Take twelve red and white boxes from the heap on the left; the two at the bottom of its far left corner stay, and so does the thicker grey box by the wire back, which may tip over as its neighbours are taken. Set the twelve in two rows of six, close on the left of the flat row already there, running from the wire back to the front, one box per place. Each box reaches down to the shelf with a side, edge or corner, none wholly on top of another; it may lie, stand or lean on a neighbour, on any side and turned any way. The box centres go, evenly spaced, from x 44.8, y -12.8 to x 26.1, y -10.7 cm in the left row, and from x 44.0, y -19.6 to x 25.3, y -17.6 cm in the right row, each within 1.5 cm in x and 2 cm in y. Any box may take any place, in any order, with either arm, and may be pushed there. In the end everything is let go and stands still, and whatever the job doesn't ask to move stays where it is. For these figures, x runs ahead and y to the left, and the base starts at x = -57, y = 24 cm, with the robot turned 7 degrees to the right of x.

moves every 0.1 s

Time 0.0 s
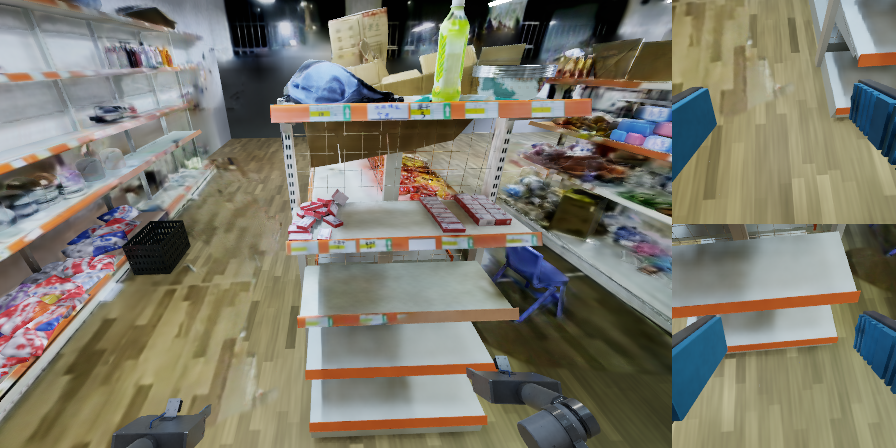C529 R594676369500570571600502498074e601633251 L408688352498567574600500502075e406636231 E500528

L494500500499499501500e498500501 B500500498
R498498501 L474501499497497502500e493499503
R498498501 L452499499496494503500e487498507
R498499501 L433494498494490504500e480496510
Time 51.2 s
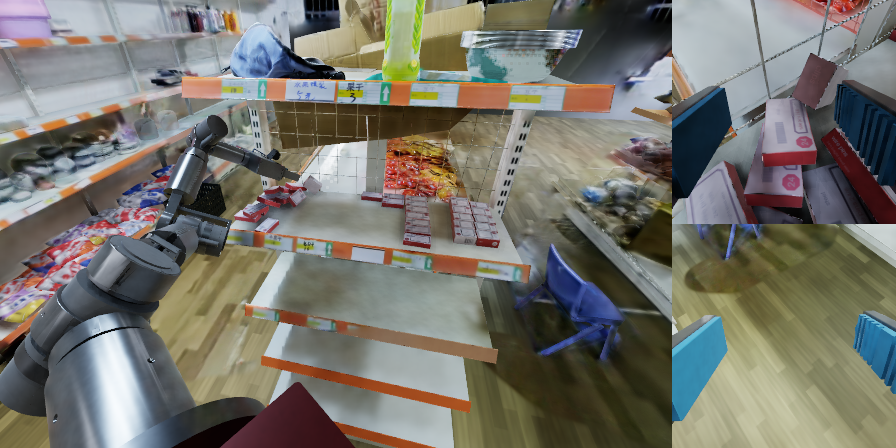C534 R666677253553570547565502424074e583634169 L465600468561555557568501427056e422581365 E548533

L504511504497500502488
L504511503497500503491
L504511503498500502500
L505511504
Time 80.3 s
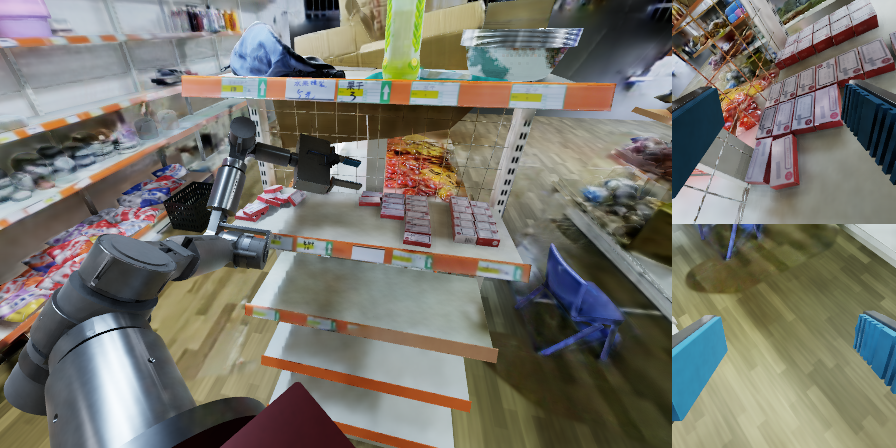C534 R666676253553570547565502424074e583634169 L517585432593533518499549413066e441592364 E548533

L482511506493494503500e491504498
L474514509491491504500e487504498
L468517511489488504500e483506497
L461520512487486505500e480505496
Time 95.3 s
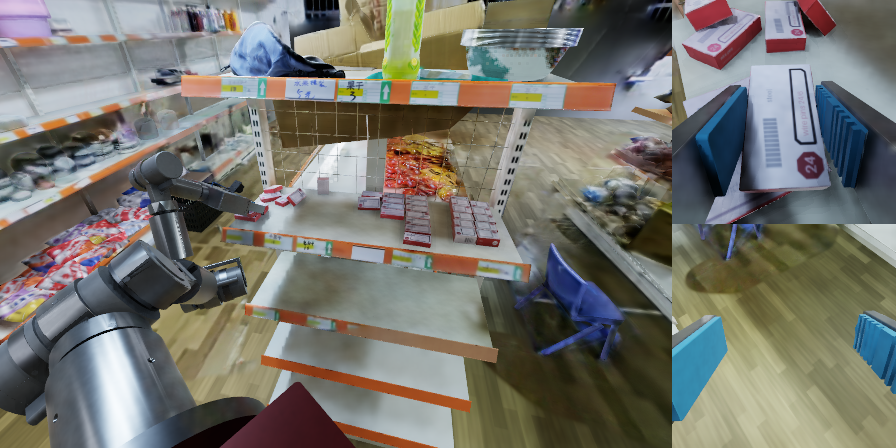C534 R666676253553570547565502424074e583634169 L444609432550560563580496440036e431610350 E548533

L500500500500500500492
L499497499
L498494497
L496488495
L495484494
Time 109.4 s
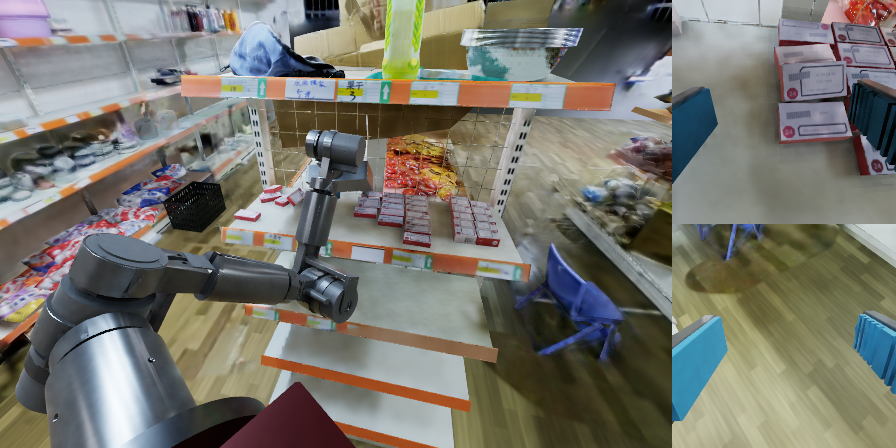C534 R666676253553570547565502424074e583634169 L513599432527569567596485477074e487597343 E548533

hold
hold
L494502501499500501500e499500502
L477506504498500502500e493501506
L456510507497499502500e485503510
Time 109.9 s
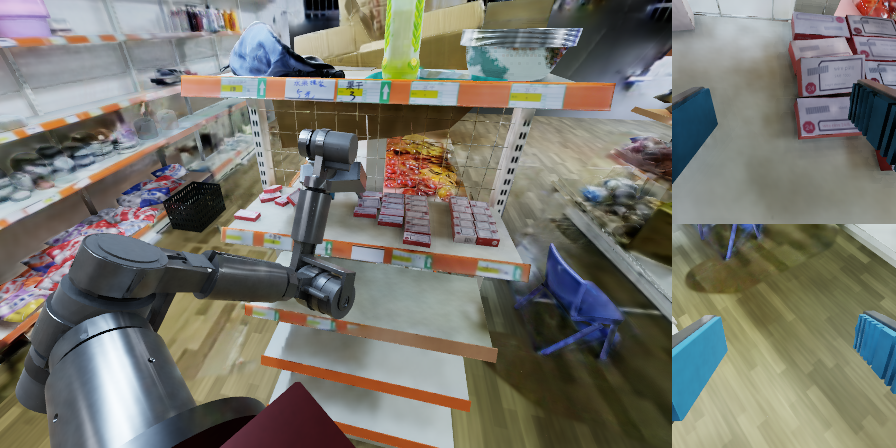C534 R666676253553570547565502424074e583634169 L506601432525571565597487478074e485597345 E548533

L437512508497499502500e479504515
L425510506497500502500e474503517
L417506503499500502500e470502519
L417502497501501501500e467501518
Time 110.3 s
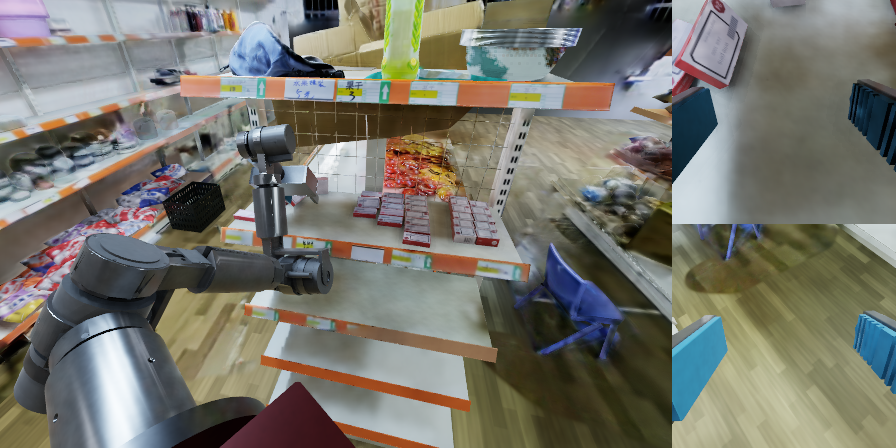C534 R666676253553570547565502424074e583634169 L473604433523574563597489477074e473598352 E548533

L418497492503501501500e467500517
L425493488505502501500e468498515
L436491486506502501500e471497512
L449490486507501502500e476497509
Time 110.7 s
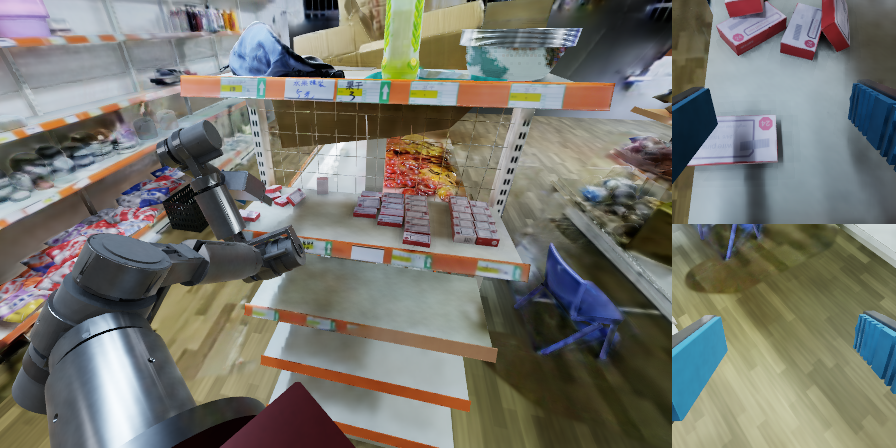C534 R666676253553570547565502424074e583634169 L443601427523570568596494473074e461597357 E548533

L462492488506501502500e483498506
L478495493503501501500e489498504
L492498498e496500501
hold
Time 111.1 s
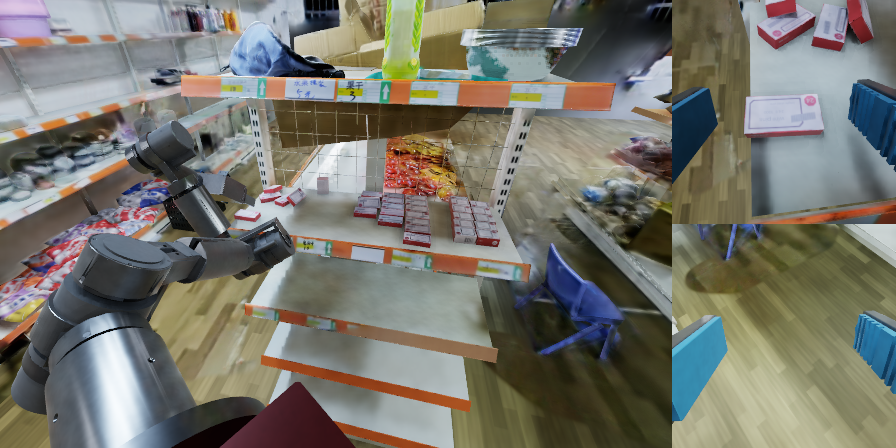C534 R666676253553570547565502424074e583634169 L435600425523567570596497472074e456597359 E548533

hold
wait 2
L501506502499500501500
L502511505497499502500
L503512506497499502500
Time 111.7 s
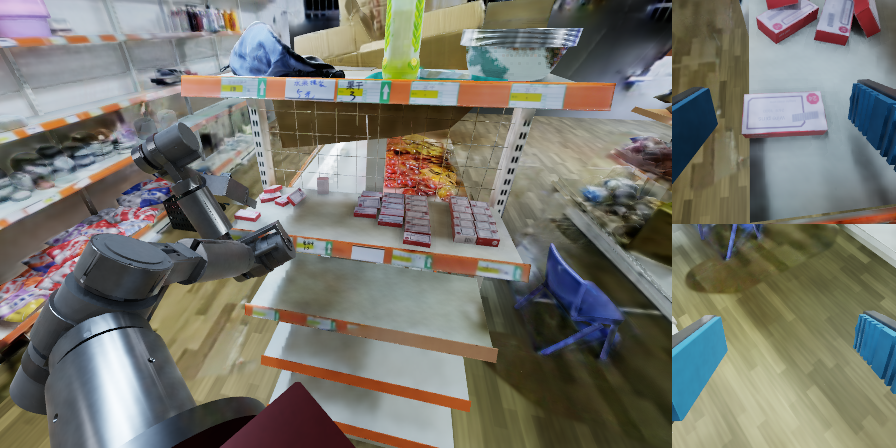C534 R666676253553570547565502424074e583634169 L435602426521569569596498472074e456598358 E548533

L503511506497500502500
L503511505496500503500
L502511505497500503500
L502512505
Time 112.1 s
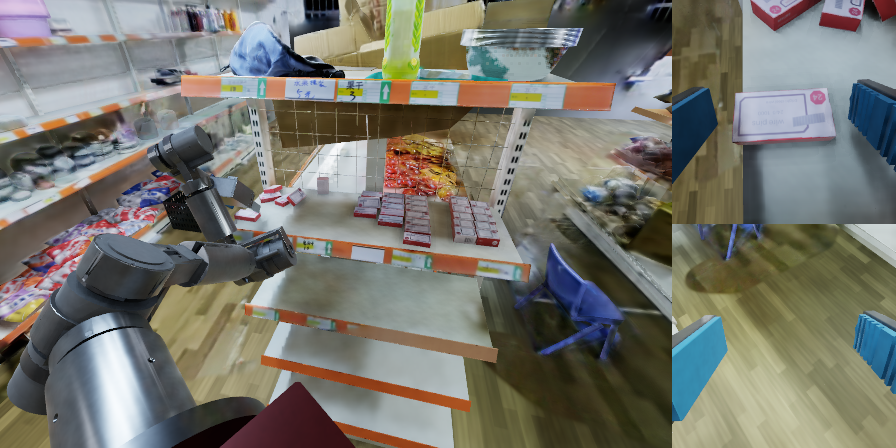C534 R666676253553570547565502424074e583634169 L436607428519573566596500472074e457600357 E548533

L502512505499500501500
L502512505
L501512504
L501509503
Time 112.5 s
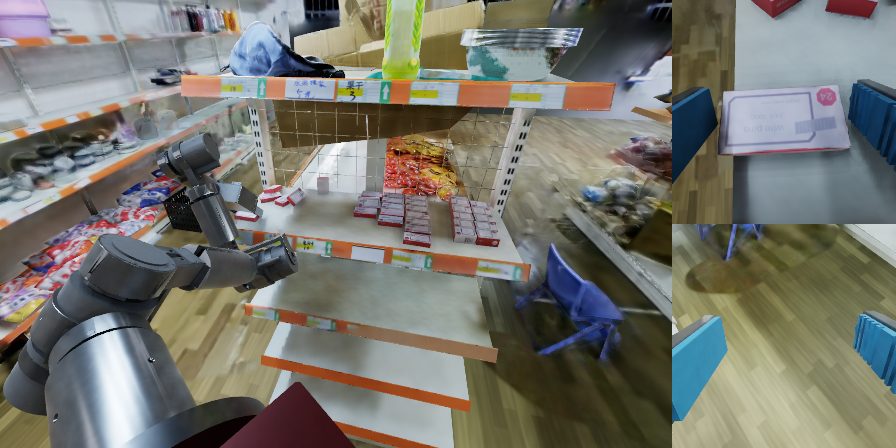C534 R666676253553570547565502424074e583634169 L437612430518574565596501472074e457602355 E548533

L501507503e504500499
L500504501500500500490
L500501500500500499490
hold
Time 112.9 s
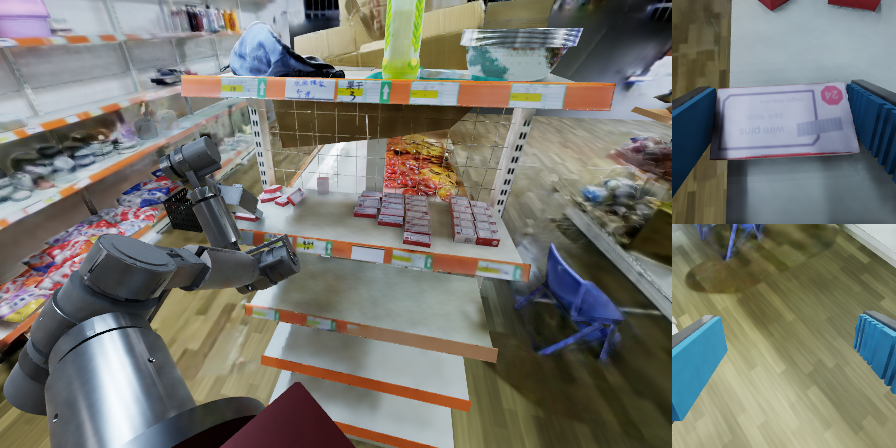C534 R666676253553570547565502424074e583634169 L437613431519574565596500472067e458602355 E548533

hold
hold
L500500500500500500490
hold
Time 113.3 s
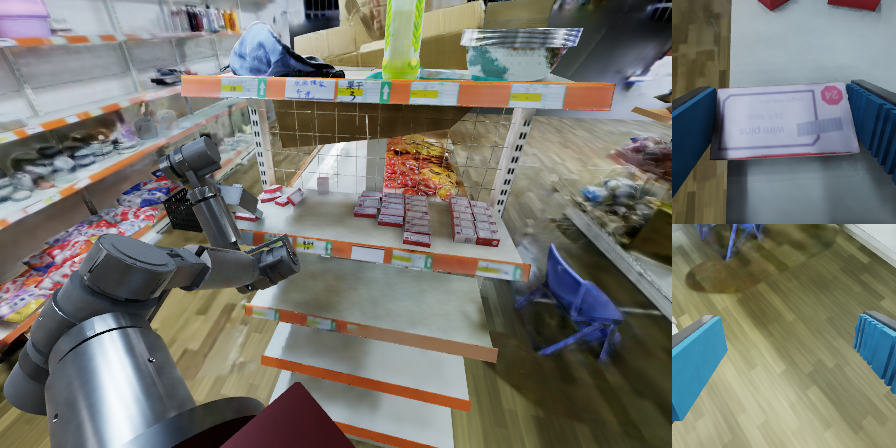C534 R666676253553570547565502424074e583634169 L437613431519574565596500472067e458602355 E548533

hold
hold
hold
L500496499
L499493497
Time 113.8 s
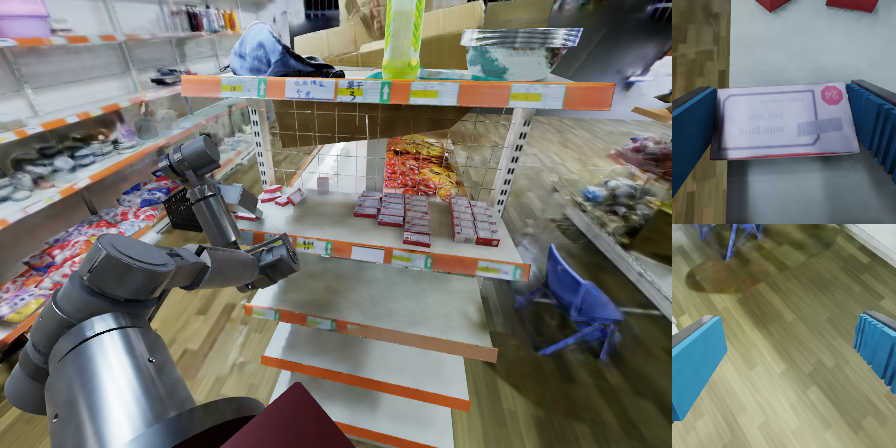C534 R666676253553570547565502424074e583634169 L437613430519574565596500472067e459601355 E548533

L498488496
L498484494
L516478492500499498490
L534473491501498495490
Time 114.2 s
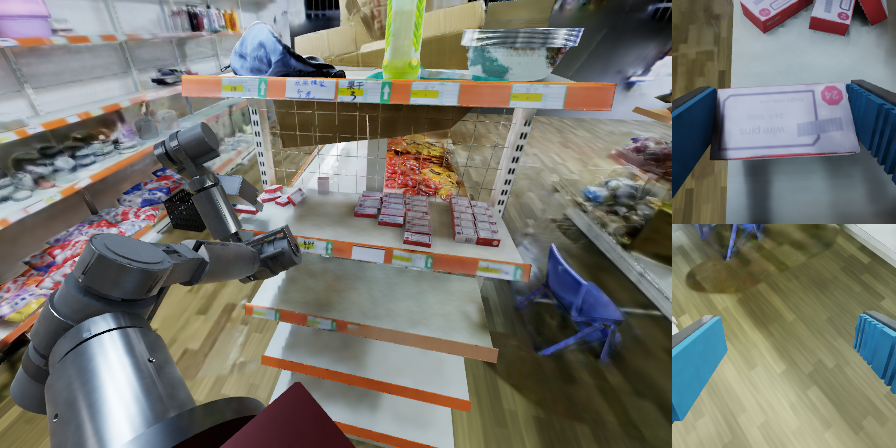C534 R666676253553570547565502424074e583634169 L441604427520573565596498473067e460597357 E548533

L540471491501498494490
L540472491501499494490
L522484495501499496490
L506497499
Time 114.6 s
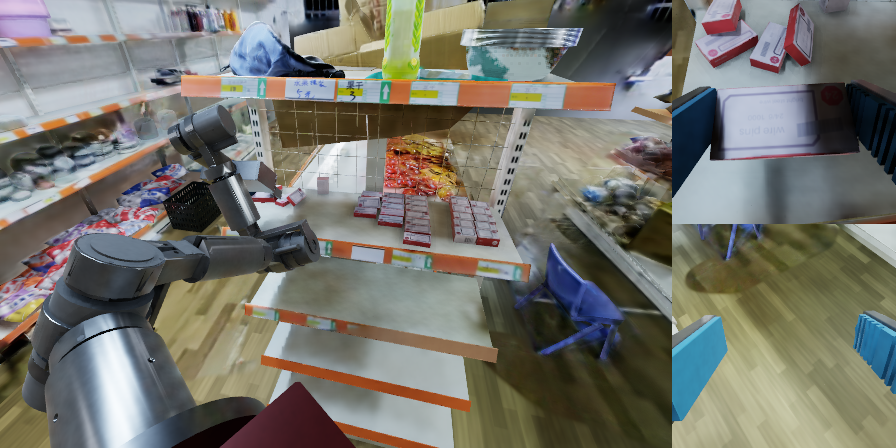C534 R666676253553570547565502424074e583634169 L454595425524571567596491475067e469593357 E548533

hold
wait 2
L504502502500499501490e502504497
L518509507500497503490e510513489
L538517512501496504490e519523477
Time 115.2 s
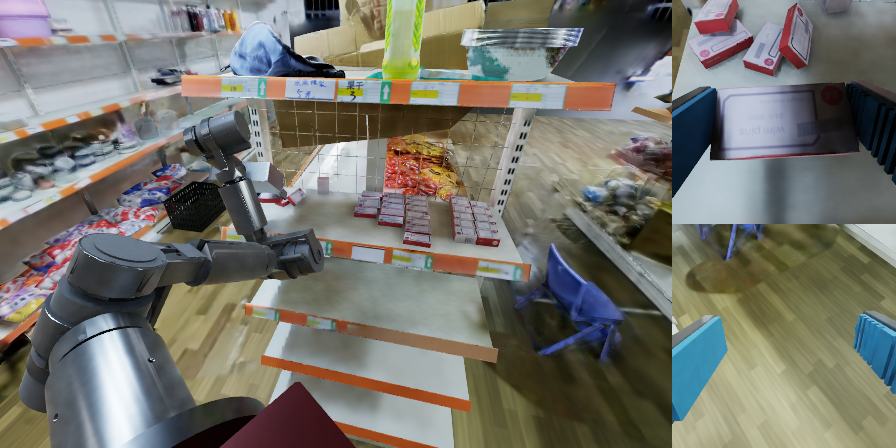C534 R666676253553570547565502424074e583634169 L459597427519571568598493479067e472596353 E548533

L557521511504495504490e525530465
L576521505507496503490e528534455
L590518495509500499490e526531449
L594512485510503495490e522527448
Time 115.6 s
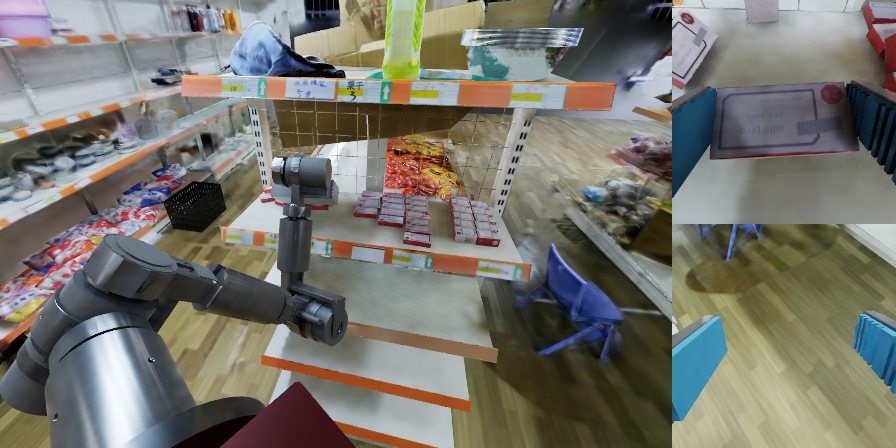C534 R666676253553570547565502424074e583634169 L493604429516562576598495483067e483609335 E548533

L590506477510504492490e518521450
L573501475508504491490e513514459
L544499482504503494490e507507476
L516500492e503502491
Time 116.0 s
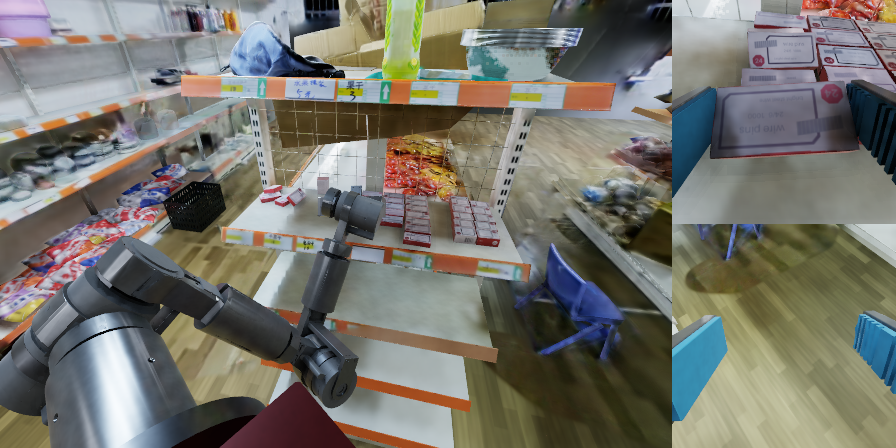C534 R666676253553570547565502424074e583634169 L520605421526553581597487477067e489614321 E548533

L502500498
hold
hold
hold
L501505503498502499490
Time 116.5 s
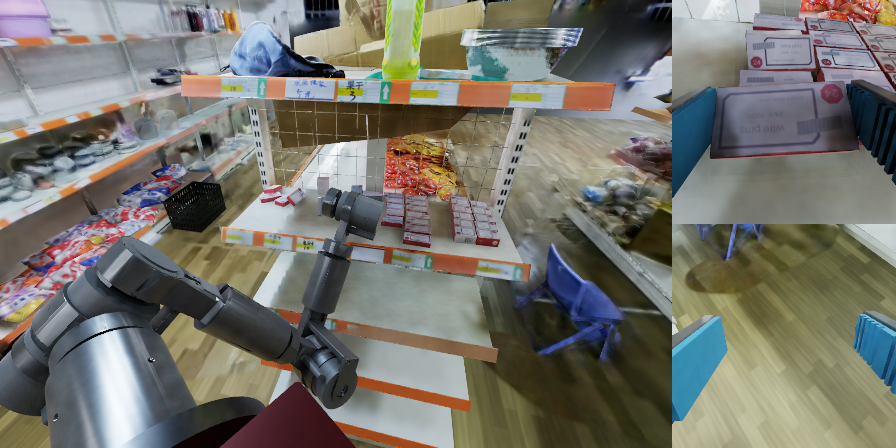C534 R666676253553570547565502424074e583634169 L520605421527553580596486477067e488614321 E548533

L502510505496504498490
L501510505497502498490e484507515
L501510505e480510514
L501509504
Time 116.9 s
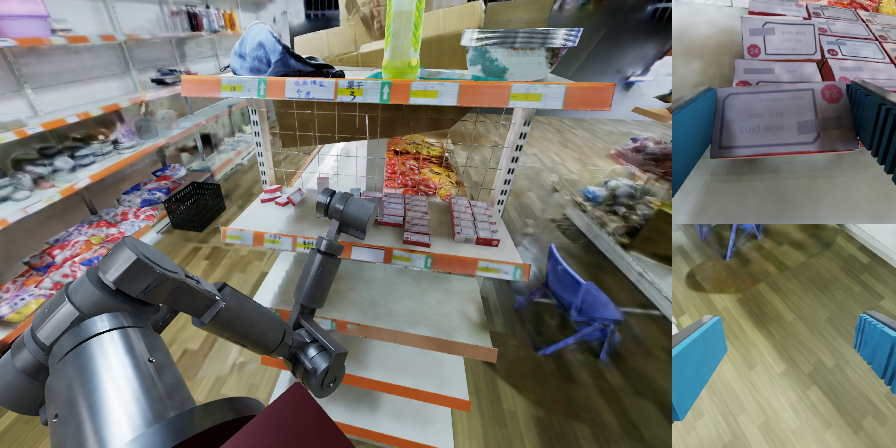C534 R666676253553570547565502424074e583634169 L520609423530555578596484475067e484616325 E548533

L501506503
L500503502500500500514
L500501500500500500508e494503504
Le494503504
